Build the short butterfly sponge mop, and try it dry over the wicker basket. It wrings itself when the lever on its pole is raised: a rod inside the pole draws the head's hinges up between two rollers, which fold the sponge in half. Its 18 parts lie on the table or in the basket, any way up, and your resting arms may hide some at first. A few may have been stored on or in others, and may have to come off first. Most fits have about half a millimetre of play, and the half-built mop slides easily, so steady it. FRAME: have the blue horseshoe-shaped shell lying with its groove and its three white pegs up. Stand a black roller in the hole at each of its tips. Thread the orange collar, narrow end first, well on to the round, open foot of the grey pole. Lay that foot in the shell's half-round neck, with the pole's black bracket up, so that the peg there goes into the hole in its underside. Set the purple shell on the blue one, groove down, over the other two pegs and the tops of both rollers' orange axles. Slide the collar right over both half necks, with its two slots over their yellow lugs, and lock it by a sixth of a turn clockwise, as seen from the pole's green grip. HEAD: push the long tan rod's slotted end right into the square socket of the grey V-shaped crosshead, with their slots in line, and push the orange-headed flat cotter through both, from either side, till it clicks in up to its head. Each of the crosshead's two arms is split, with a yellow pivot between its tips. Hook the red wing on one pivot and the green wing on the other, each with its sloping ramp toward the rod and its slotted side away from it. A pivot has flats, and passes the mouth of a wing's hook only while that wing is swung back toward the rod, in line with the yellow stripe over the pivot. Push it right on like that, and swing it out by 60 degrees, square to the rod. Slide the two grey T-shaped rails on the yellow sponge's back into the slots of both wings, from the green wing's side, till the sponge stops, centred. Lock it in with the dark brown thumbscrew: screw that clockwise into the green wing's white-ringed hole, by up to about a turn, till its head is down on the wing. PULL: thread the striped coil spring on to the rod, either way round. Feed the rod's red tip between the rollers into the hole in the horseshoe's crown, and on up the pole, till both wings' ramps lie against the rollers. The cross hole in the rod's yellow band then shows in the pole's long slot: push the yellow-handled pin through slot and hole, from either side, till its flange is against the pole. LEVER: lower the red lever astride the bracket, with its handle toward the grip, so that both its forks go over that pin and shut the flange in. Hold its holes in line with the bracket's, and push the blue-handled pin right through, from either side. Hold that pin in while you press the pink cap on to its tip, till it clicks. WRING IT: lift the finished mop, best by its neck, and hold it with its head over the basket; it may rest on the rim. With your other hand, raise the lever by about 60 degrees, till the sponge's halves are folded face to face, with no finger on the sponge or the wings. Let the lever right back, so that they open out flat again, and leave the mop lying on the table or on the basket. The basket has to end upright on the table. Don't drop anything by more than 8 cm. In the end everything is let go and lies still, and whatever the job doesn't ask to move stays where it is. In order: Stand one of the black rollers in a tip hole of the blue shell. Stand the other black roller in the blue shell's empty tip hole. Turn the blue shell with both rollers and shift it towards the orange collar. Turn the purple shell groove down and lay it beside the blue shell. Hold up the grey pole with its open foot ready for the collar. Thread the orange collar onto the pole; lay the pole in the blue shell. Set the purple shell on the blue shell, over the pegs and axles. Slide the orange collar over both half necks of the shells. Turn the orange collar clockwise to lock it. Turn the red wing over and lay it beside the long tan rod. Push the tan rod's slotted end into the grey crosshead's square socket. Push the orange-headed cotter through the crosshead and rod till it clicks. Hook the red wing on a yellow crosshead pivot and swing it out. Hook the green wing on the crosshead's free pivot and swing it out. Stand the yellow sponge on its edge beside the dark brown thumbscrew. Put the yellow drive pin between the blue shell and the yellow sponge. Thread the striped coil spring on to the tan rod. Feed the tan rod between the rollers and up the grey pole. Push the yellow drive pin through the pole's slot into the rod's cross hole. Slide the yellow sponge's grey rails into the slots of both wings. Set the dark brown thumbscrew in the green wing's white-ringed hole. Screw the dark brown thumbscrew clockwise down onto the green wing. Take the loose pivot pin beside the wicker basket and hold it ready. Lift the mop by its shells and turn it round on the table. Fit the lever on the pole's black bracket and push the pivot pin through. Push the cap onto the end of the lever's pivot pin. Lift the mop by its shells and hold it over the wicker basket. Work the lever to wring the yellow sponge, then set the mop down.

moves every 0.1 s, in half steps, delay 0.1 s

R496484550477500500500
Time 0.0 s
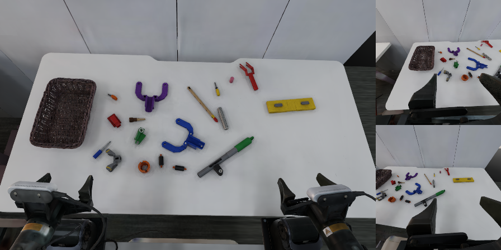C566 R577659281486550585599503514100 L429657281504551586600500496099

R493468603456502499500
R489478641450500496500
R484496655453498494500
R456534610480476485460
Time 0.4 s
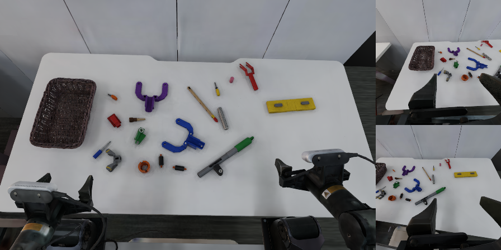C566 R576656296487571570599505513100 L429657281504551586600500496099

R430558565505454478460
R412572527522438474460
R404580512528434472478
R401582507527434477491
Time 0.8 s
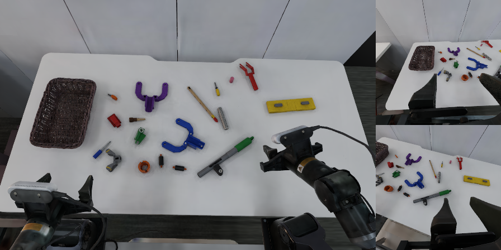C566 R564666307478573564592493539049 L429657281504551586600500496099

R396580506524436479500
R396580504519434479500
R393580501515432478500
R392582497501444496500
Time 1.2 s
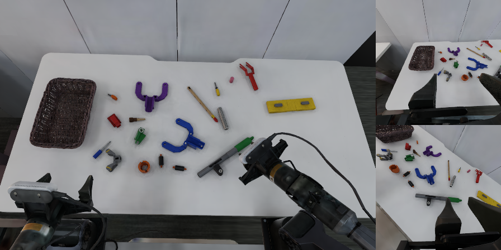C566 R548680308465570562570476568044 L429657281504551586600500496099

R391582495487456514500
R391584493479456514500
R393586492477450506500
R393582492474448511500
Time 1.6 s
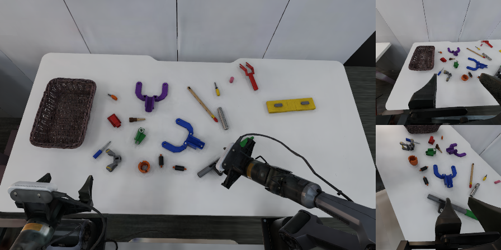C566 R529698308448575541545484588044 L429657281504551586600500496099

R393578494470450518500
R393576492463452526500
R394576490458454531500
R430548491471468524500
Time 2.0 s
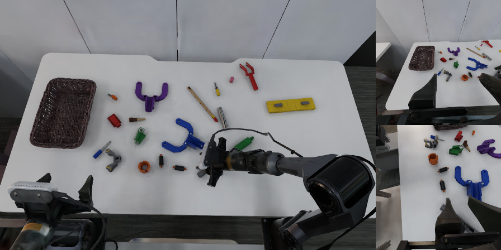C566 R513711308435575514523502597044 L429657281504551586600500496099

R465522492485484514500
R489502497495494505500
R496500499
hold
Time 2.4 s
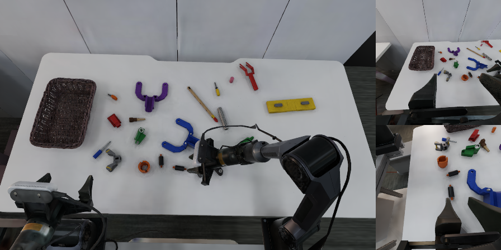C566 R507716307429570500513513598044 L429657281504551586600500496099

hold
hold
hold
hold
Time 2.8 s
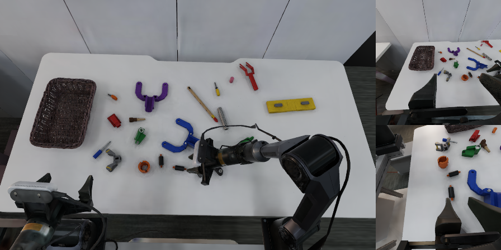C566 R507716307428570500512513598044 L429657281504551586600500496099

hold
hold
R484512496500500502487
R473524492499502502487
R469526493500502502493
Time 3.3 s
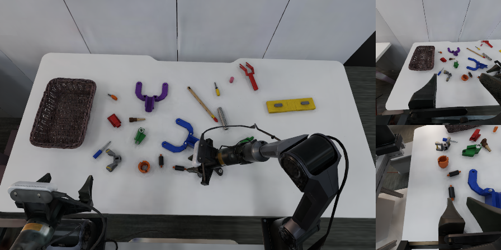C566 R505718306428570499513514598032 L429657281504551586600500496099

R470522495
R473518499
R475516500
R482510501
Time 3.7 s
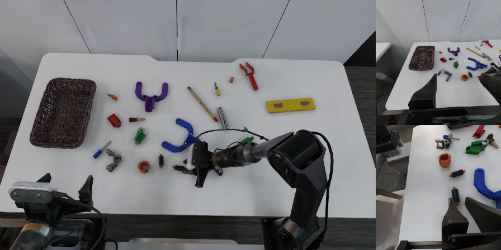C566 R502722306428570499513514598031 L429657281504551586600500496099

R485508500
R485508500
R484508500
R484510500
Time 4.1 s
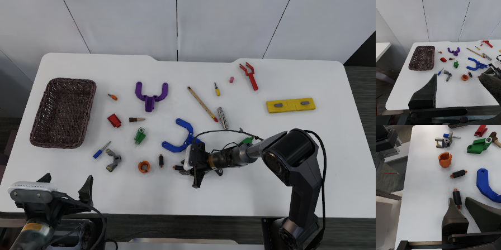C566 R500724306428570499513514598031 L429657281504551586600500496099

R485508500
R490504501
R492500500
R494498500
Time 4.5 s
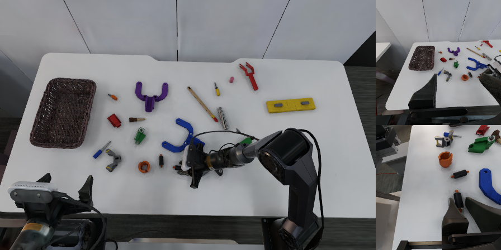C566 R498725306428570500513514598031 L429657281504551586600500496099

R496498499
hold
hold
hold
R498500500500500500469
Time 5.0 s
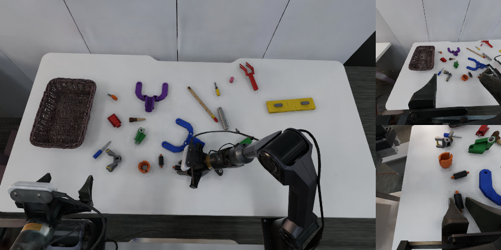C566 R498725306428569500513514598031 L429657281504551586600500496099

R500500500500500500469
R500500500500500500484
R500500500500500500484
R500500500500500500484
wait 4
R500474500
R500450502502498500490
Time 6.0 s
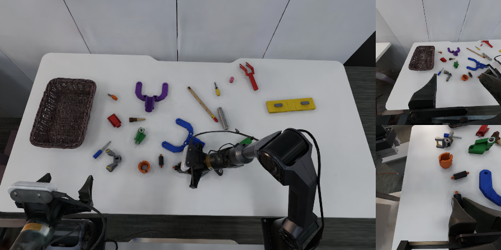C566 R497725306428569500513514598017 L429657281504551586600500496099

R501448518526486487490
R503462536547476475490
R505482550563468465490
R504490557569464462490
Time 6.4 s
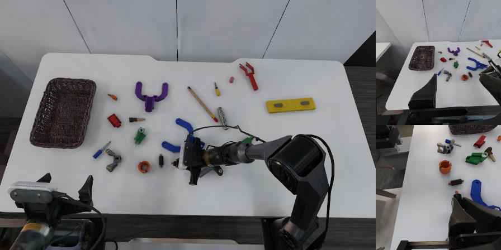C566 R496717309432573505506499600017 L429657281504551586600500496099

R505494561568462460490
R506492563568462458490
R507490566567464454490
R508488572566464450490
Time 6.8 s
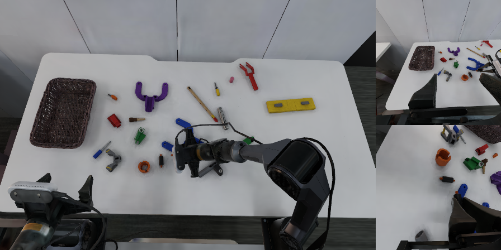C566 R495716318445581519480465592017 L429657281504551586600500496099

R508488570563464447490
R507494566558464444490
R509496566552464439490
R511496565548466436490
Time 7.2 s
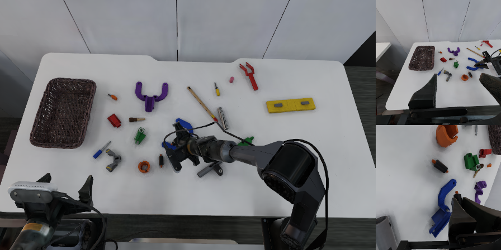C566 R493713329461584538449446567017 L429657281504551586600500496099

R513496567543470433490
R516494568542472429490
R518492572539474426490
R519490574536478423490
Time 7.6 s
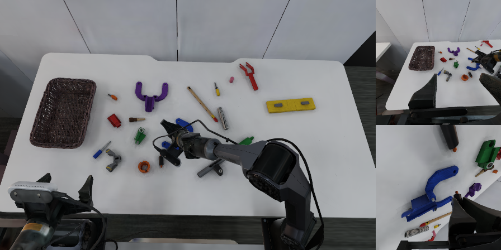C566 R492712339481583553420456541017 L429657281504551586600500496099

R519490574531482422490
R519490574529484418490
R520508553521490437490
R521524534513496455490
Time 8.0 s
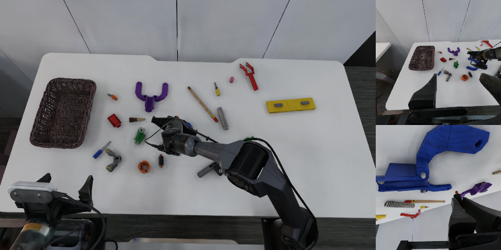C566 R491712350506575566404487524017 L429657281504551586600500496099

R519520518509500477490
R514504513505502486490
R511490510506502492490
R511486510505502495490
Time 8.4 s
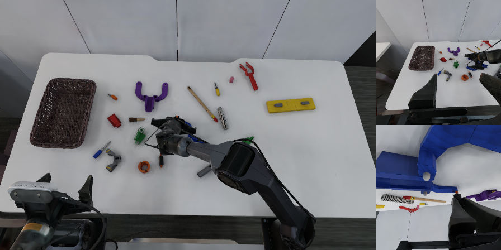C566 R491716352513572568402498521017 L429657281504551586600500496099

R514488507505504495490
R512488507505504495490
R512490505505504497490
R505492505
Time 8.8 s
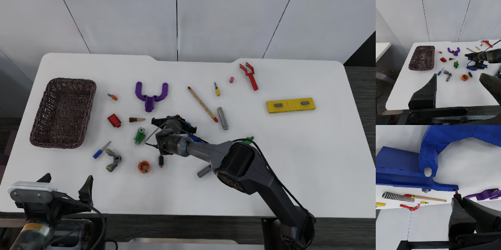C566 R492716353515571568403500522017 L429657281504551586600500496099

R503496503
hold
hold
hold
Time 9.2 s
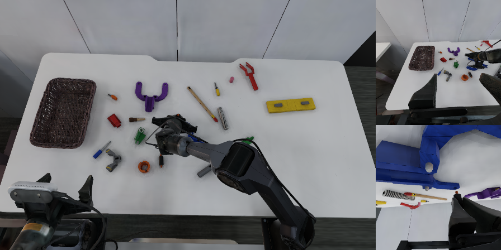C566 R493715353516570569403500523017 L429657281504551586600500496099

R502504500
R504510499500500498490
R503510497
R503514497
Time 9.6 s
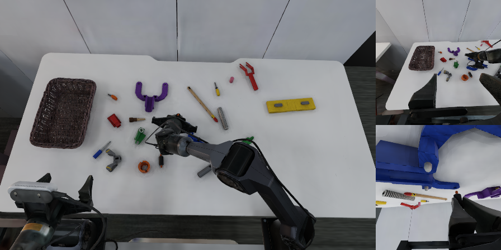C566 R493715354516570570403499523017 L429657281504551586600500496099

R503516497
R503520497
R503522497
R503524497
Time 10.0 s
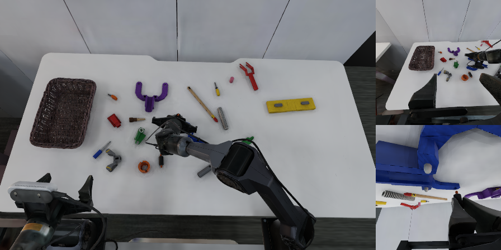C566 R493716354516570570403500523017 L429657281504551586600500496099

R502526500
R502522500
R501518498
R500514500
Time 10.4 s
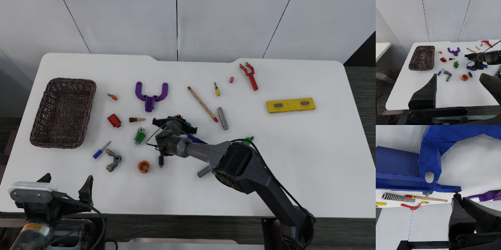C566 R493718354517570570403500523017 L429657281504551586600500496099

R500512500
R500512498
R500512498
R500510500
R500508500
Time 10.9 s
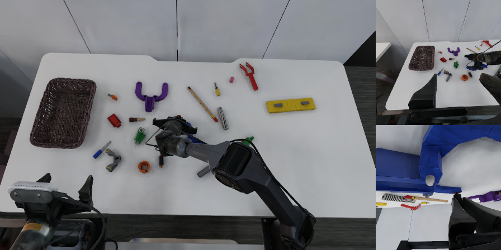C566 R493718353517570570403501523017 L429657281504551586600500496099

R500504500
hold
hold
hold
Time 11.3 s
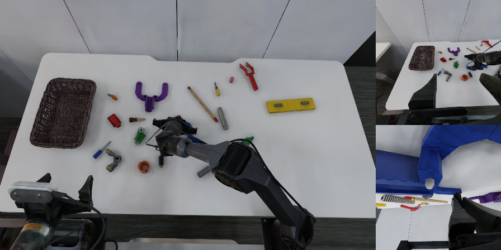C566 R493719354517570569403501523017 L429657281504551586600500496099

R500504498
R499506496
R497508495
R496508493498502500490
R497508497
R498508500
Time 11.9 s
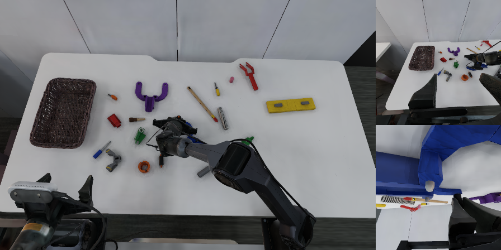C566 R493719354517570569403500523017 L429657281504551586600500496099

R502508500
R506508499
R504508493
R501508489
R499508490
R496508493
R499508494
R501508496
R501508496
R501508496
R501508496
R501508496
R501508496
R501508496
R501506496
R501506496
R501506498
R501504498
R501504498
R501504498
R500504498
R500504498
R501504498
R501504498
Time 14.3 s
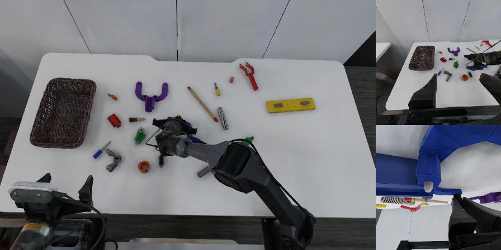C566 R493719354517570569403500524017 L429657281504551586600500496099

R501504498
R500504498
R500504498500498500524
R501504498500498500524
R500502498500498500518
R499488504
R501488504
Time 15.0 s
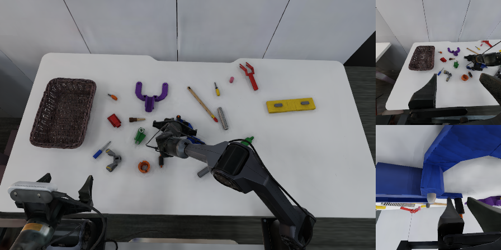C566 R493722353517571568403501523039 L429657281504551586600500496099

R501490504
R499490504
R499490504
R499490504
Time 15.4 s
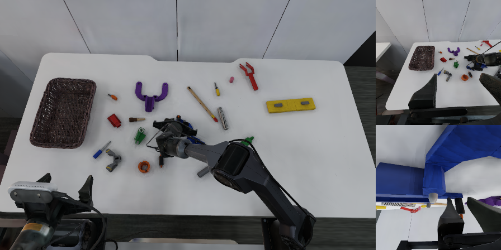C566 R493722352517571568403501523039 L429657281504551586600500496099

R499492504
R499492504
R497492505
R497492505
R497492505
R497494505
R497494503
R497494503
R497494503
R497496503
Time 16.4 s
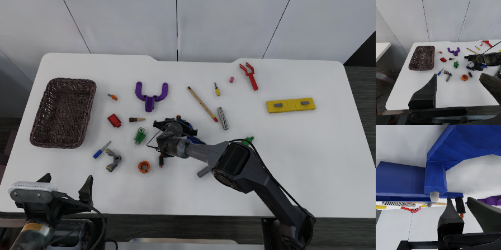C566 R494721353517571568403501523039 L429657281504551586600500496099

R499496502
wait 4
R496484483
R493466467
R515456455493518512500
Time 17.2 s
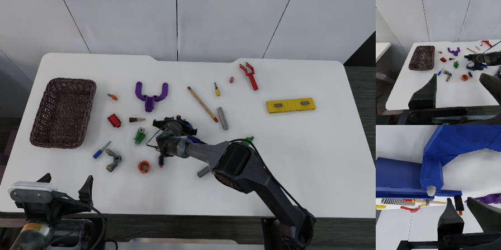C566 R493719353516571569403499523039 L429657281504551586600500496099

R543456450485534522500
R571466457478552535500
R586474465474562542500
R592480472475568546500
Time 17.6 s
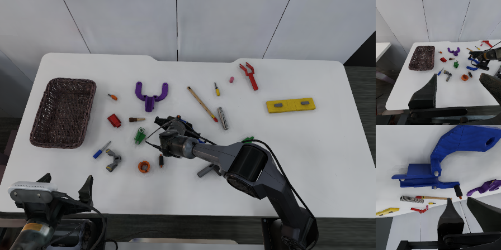C566 R498709347516577562409487539039 L429657281504551586600500496099

R586482474476568550500
R577482472478568549500
R572482473480568551500
R570482474481568548500
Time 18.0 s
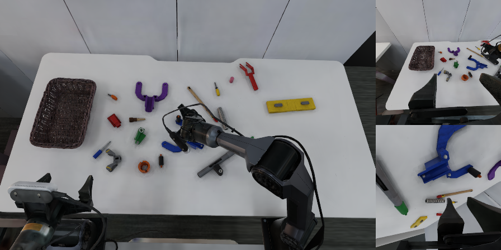C566 R514703345515587547437473572039 L429657281504551586600500496099

R570482474481570548500
R568482474483570548500
R568482474485572547500
R564482475487572547500
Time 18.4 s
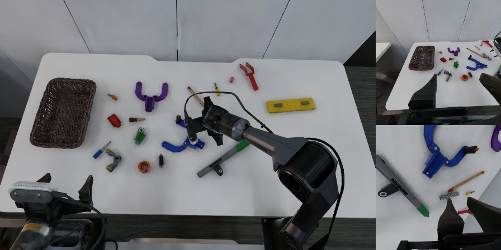C566 R527698342507593535477467592039 L429657281504551586600500496099

R562480476487572547500
R562480478489572546500
R560480478489574546500
R559480479492574548500
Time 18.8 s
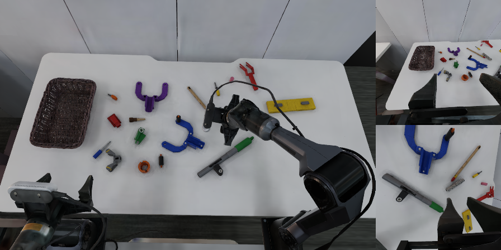C566 R540694339498595530523471593039 L429657281504551586600500496099

R557478481494574547500
R558478483495574547500
R556478484495574545500
R556478486497574544500
